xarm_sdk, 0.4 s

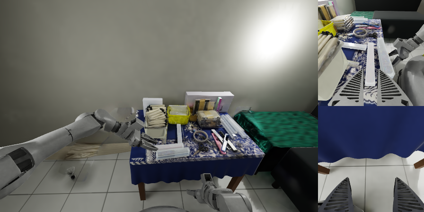R 417 -217 -217, 49 2 -87, 0 -100 -3, 119. L 544 40 48, 8 -76 -65, -99 -10 0, 38. Base. Camera 41 26 633, 85 -1 -53, -2 -100 0
right.set_servo_cartesian([416.6, -216.7, -217.4, -178.1, -29.1, -1.0])
right.set_gripper_position(843)
left.set_servo_cartesian([544.0, 39.6, 48.2, 179.8, -49.8, -83.9])
left.set_gripper_position(268)
base.move(0.0, 0.0, 0.0)

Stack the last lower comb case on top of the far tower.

right.set_servo_cartesian([416.5, -216.8, -217.4, -178.1, -29.0, -0.9])
left.set_servo_cartesian([554.2, 31.6, 77.3, 180.5, -50.3, -79.7])
left.set_gripper_position(241)
base.move(-0.1, -0.2, 0.0)
